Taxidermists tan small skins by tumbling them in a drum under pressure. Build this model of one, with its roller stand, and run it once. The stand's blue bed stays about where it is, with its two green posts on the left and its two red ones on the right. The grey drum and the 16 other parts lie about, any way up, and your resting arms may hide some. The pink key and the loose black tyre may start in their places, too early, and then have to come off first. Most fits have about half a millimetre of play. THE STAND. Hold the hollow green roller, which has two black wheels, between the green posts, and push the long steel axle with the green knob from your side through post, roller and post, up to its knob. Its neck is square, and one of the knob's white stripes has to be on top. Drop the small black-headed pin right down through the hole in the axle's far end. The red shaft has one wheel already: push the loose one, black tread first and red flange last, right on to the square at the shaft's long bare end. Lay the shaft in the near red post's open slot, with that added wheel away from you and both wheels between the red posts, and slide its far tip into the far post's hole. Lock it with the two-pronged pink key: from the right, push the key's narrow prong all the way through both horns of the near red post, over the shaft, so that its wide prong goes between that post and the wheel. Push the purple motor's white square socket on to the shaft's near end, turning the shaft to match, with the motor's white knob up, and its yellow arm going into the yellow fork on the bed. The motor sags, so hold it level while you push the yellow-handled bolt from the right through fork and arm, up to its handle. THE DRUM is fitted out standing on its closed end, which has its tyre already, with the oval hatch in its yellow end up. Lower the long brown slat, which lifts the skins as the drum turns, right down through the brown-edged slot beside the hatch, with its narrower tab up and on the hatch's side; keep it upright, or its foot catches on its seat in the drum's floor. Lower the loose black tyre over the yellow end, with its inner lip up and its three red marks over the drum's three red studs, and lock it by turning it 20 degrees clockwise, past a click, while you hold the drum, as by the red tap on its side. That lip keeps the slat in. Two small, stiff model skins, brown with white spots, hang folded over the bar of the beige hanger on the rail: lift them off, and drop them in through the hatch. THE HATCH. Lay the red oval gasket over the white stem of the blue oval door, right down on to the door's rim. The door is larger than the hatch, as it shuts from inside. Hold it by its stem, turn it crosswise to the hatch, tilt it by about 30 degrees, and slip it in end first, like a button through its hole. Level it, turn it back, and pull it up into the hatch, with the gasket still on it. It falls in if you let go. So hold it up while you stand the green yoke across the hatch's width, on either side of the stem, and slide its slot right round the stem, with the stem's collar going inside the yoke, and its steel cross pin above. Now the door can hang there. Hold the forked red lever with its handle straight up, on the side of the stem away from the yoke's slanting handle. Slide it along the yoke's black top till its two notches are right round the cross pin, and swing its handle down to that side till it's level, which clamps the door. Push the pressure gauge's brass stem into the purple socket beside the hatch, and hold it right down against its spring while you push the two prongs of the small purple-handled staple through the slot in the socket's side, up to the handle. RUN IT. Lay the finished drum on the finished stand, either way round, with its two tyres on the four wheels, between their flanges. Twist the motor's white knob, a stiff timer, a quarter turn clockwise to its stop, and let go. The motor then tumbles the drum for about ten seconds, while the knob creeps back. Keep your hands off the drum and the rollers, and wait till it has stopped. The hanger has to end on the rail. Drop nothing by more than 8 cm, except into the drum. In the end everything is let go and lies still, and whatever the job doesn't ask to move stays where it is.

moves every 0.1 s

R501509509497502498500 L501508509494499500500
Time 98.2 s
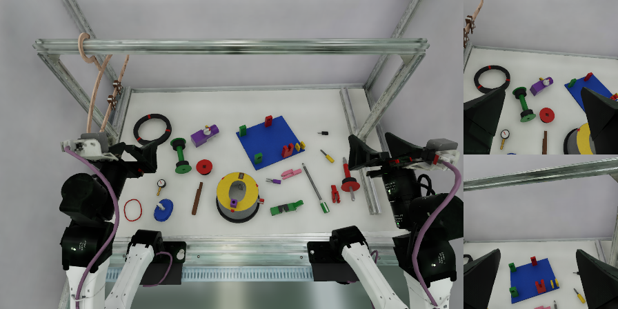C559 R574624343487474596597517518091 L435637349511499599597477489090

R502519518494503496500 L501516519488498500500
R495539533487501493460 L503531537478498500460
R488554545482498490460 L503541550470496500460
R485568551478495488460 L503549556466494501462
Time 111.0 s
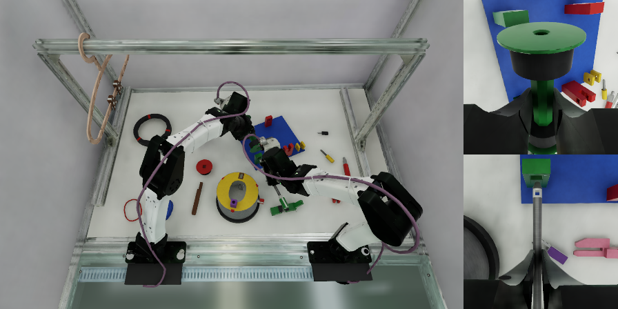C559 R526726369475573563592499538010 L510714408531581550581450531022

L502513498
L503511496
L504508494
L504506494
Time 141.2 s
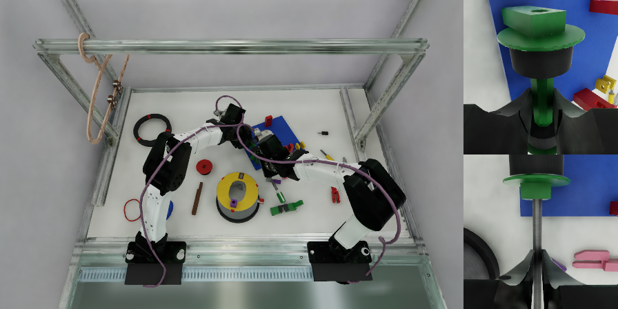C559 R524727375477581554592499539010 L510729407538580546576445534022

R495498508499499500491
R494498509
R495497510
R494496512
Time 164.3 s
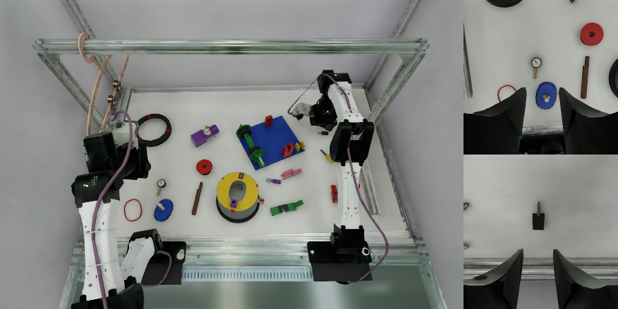C559 R590728423501600499503501600037 L425675354506568573600498493038

hold
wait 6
R501510501
R501518500
R501521499
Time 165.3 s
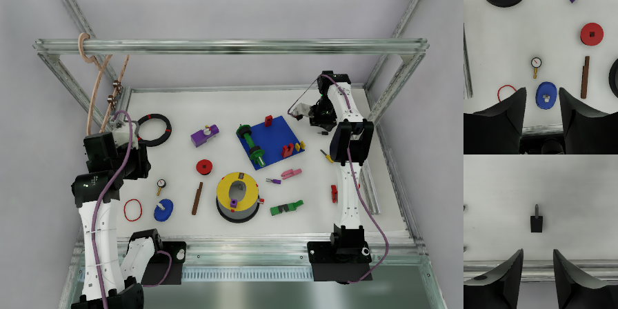C559 R590731423501600499503501600037 L425675354506568573600498493038

R501520499499501500500
R502514502
R502513502
R502514499
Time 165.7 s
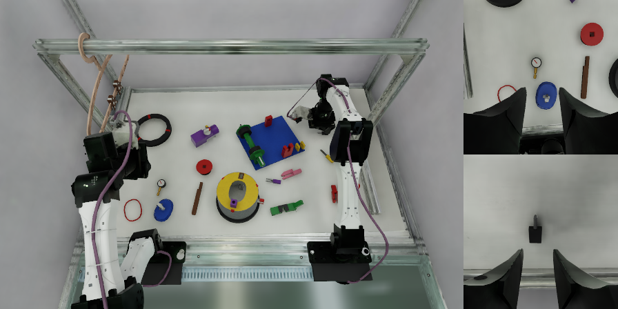C559 R590734424501600500503500600037 L425675354506568573600498493038

R502514497
R502513498
R502514497
R502515497
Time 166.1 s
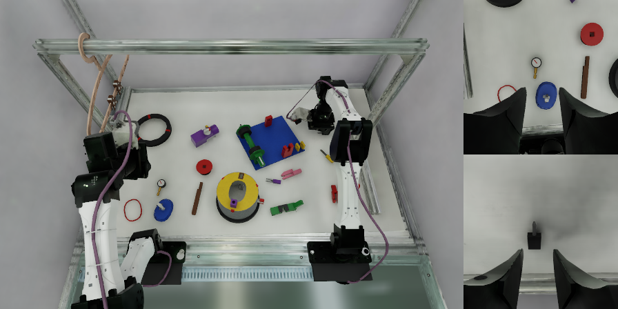C559 R590737424501600500503500600037 L425675354506568573600498493038

R502514496
R502511497
R502508497
R502507496
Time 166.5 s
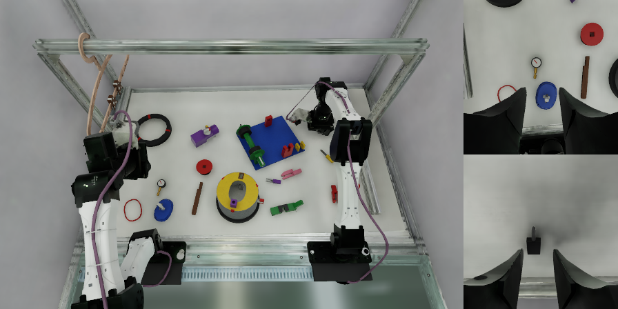C559 R590738424501600500503500600037 L425675354506568573600498493038

R502507496
R502507495
R502505495
R502504497
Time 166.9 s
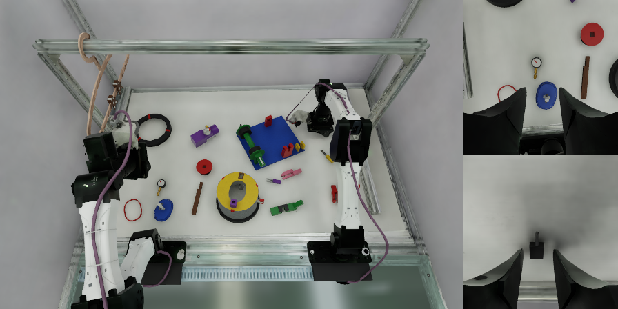C559 R590740423501600499503501600037 L425676354506568573600498493038

R502500499
hold
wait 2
R501500499500501500469
R500500499500501500469
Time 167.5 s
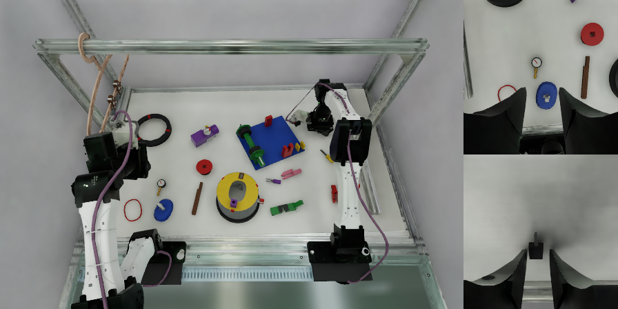C559 R590740424501600500504500600021 L425676354506568573600498493038

R500500499500500500478
R500500498499500500492
R500500498499500500492
R500500498499500500492
R500500498
R500500498
R500500498
R499500498
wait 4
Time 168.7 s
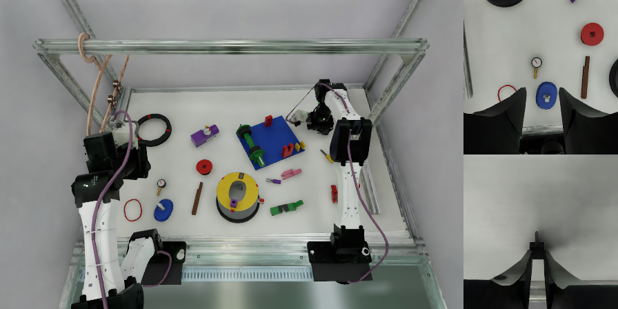C559 R590740423501600499504501600015 L425676354506568573600498493038

R500490496498500500490
R500479494497499500490
R493469489499498500490
R486462489504496500490
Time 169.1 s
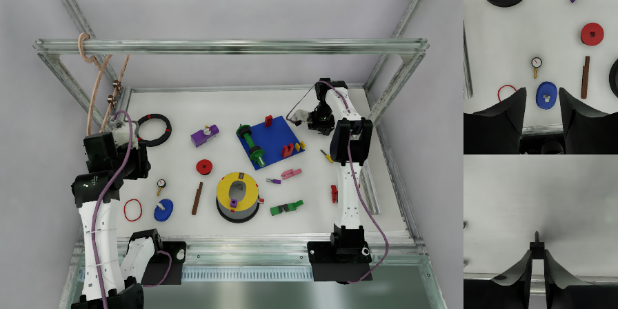C559 R590736420501600495504505600015 L425676354506568573600498493038

R475457473505493500490
R465450462507491500490
R454454456510486501490
R448464455512483501490
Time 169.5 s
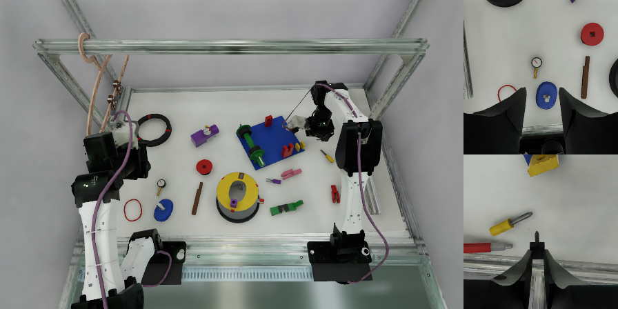C559 R581723403501600494495506600015 L425676354506568573600498493038

R445484451511479502490
R444499451510477502490
R447512449509475502490
R450518449509473503490
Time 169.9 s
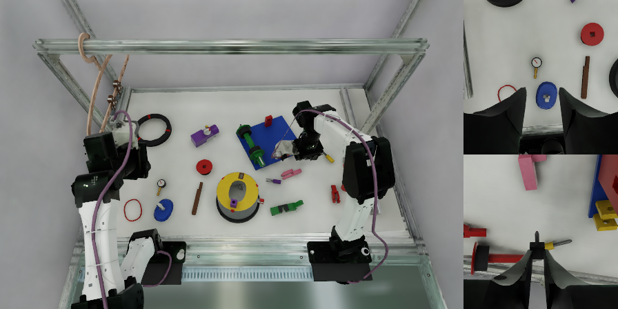C559 R567721382502600496477505597015 L425676354506568573600498493038

R459519455508475503490
R467519461508477503490
R475518478508482504490
R481518488508486504490
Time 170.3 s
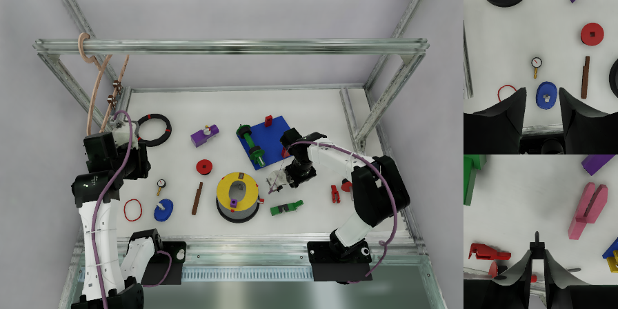C559 R558728362502600497455503589015 L425676354506568573600498493038

R488520498506491503490
R491523502503494502490
R492517506503496501490
R492512508503496501490
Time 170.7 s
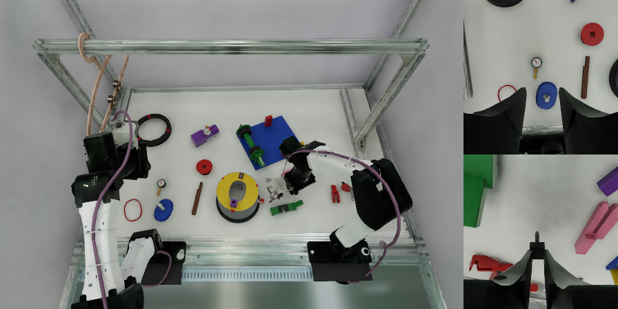C559 R558732359501600498452502588015 L425676354506568573600498493038

R492509509502496501490
R493508507502496501490
R494508506501496500490
R494508506501496500490
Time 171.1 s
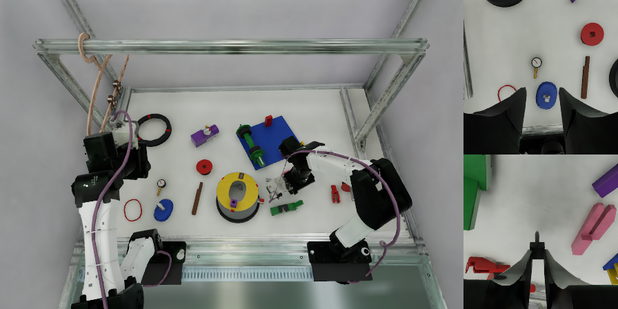C559 R557733360500600500451500587015 L425676354506568573600498493038

R495507505501496500490
R496504504
R498501503
hold
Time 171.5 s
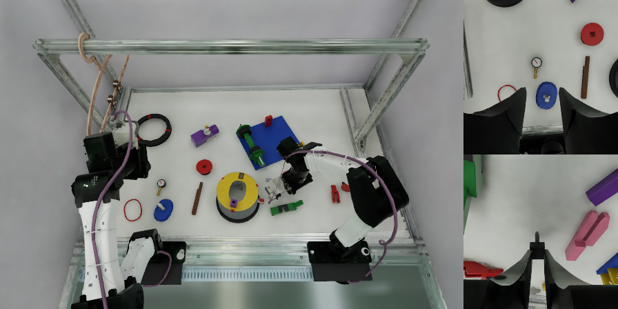C559 R556734361500600501449499586015 L425676354506568573600498493038

hold
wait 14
R501504499
R501507499
R501507499
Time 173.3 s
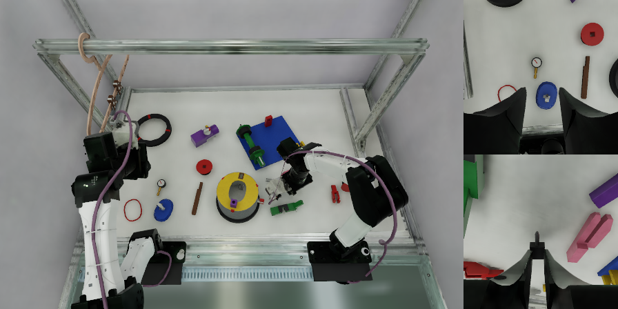C559 R556735361501600499448501586015 L425676354506568573600498493038

R499508502
R497507505501501501490
R497507506
R497507506
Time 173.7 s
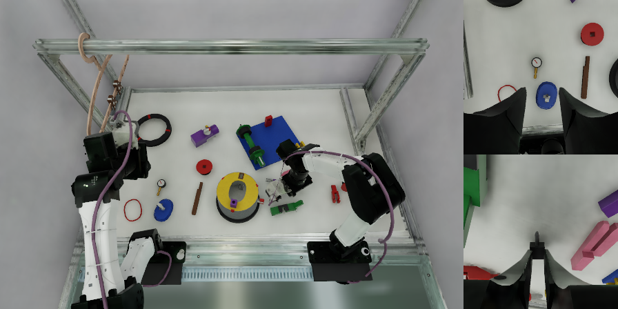C559 R556738360502600498448503586015 L425676354506568573600498493038

R497507506503501502490
R497505506503501502490
R498503505503501502490
R497501506
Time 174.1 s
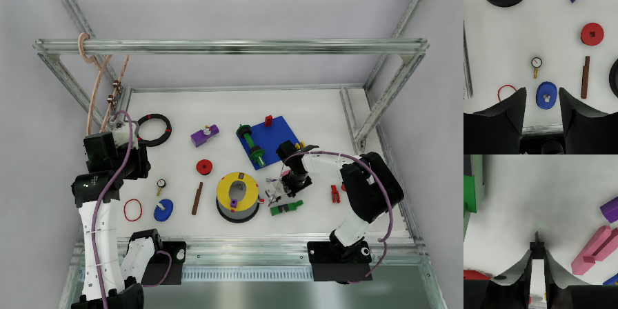C559 R556739360502600498448503586015 L425676354506568573600498493038

R497500506
R498500505
R498500505
R498500504
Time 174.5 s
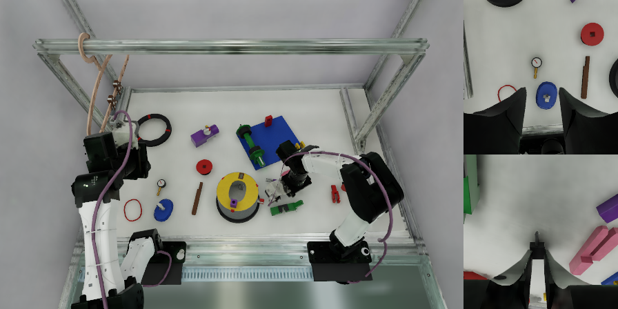C559 R556739361501600499448501586015 L425676354506568573600498493038

R499500503
R499500502
hold
hold
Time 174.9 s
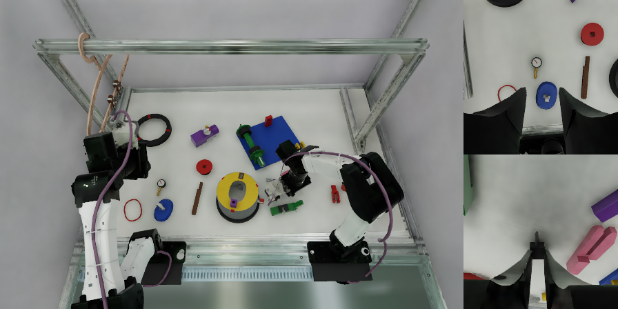C559 R555739362500600501449500586015 L425676354506568573600498493038

hold
hold
R501499500499500500518
R501499500499500500518
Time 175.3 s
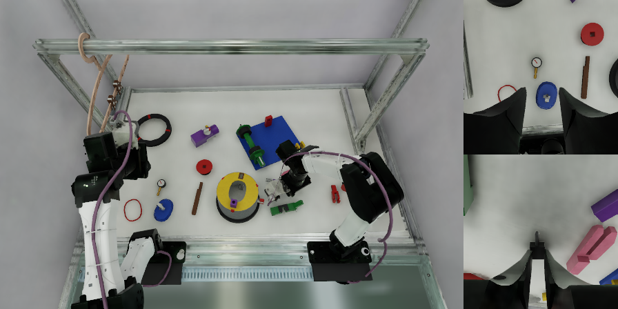C559 R555739362500600501449500586015 L425676354506568573600498493038

R500499500499500500516
R499499499
hold
hold
hold
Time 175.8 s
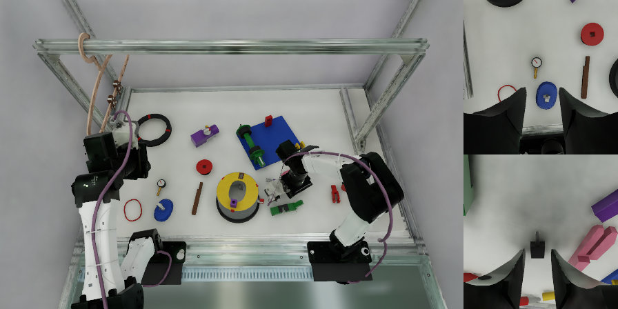C559 R556739361500600500449500586032 L425676354506568573600498493038

hold
hold
R502489496498500499500
R504478492496501498500
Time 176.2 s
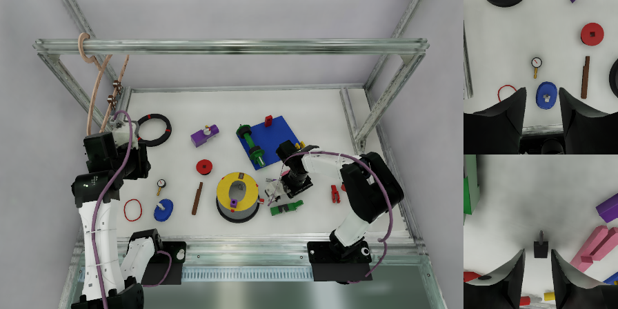C559 R556739360502600498449502586032 L425676354506568573600498493038

R505473493497511499500
R505471495499520501500
R507473495499533502500
R510476494498543502500
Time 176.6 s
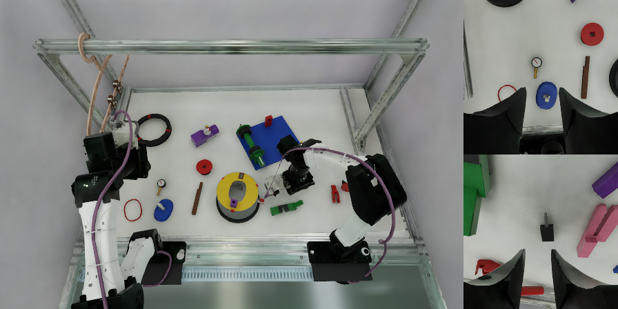C559 R557732359501600495464505593032 L425676354506568573600498493038

R512478493497553501500
R511478490496558500500
R509478489495562500500
R507478489495564499500
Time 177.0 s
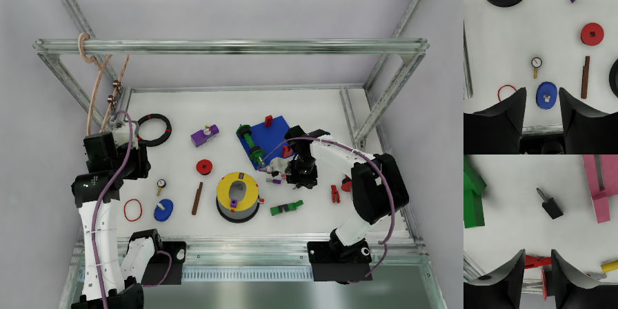C559 R561727358498600492516508598032 L425676354506568573600498493038

R504480490494566499500
R502482491494566499500
R499486493493566499500
R497488496492566499500
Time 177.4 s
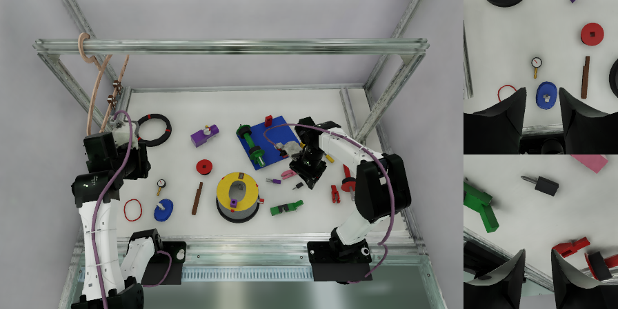C559 R563722356493599490570512570032 L425676354506568573600498493038

R495491499491565498500
R494493503491565498500
R493495506491565498500
R493497509491566498500
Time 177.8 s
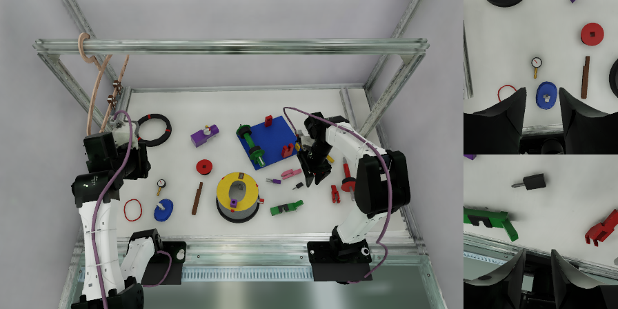C559 R563720357488598487598514517032 L425676354506568573600498493038

R494499513490566498500
R494501516490565498500
R496503519489564497500
R497504521489562497500
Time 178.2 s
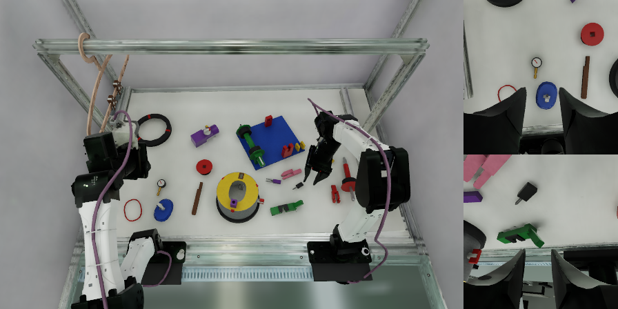C559 R562721359482597485589510456032 L425676354506568573600498493038

R499505523491556497500
R501506523492550497500
R502508523496539498500
R502511523499530498500
